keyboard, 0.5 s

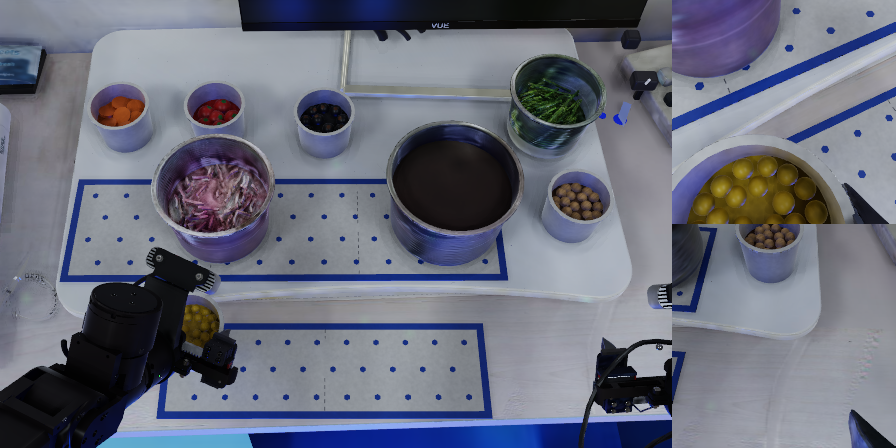R 319 725 283, -6 65 76, 100 0 8, 87. L -155 802 336, 28 71 65, 92 0 -40, 78. Camera 857, 1 86 50, 100 -1 0

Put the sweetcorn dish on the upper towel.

R> d3 f1 w37 e1 j1 x45 L> a50 r14 w43 q3 x22
